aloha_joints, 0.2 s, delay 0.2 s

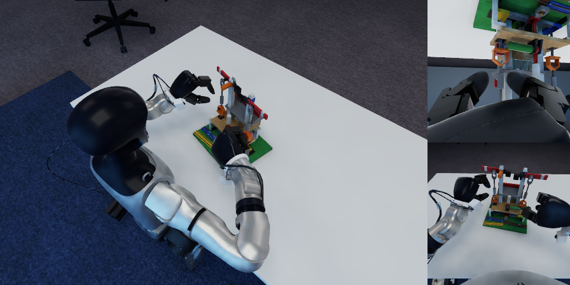R joints -26 -89 36 -36 -71 -6 -29, 280 -103 163, 84 12 -53, -15 99 -1, 22, tips -13 69 128, -13 99 126, -49 43 59. L joints -28 46 -33 -23 23 22 23, 356 75 183, 61 -59 -52, 48 -24 84, 20, tips 6 67 126, 8 95 132, 46 40 57. Camera -106 -358 794, 43 39 -81, 67 -74 0
[-0.488, 0.808, -0.571, -0.397, 0.402, 0.392, 0.408, 0.21, 0.006, 0.067, 0.126, 0.008, 0.095, 0.132, 0.046, 0.040, 0.057, -0.460, -1.559, 0.625, -0.633, -1.243, -0.097, -0.509, 0.23, -0.013, 0.069, 0.128, -0.013, 0.099, 0.126, -0.049, 0.043, 0.059]

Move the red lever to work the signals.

[-0.464, 0.696, -0.457, -0.378, 0.161, 0.462, 0.335, 0.27, 0.006, 0.068, 0.125, 0.007, 0.095, 0.132, 0.046, 0.040, 0.057, -0.460, -1.559, 0.625, -0.633, -1.243, -0.097, -0.509, 0.29, -0.012, 0.070, 0.128, -0.013, 0.099, 0.126, -0.049, 0.043, 0.059]
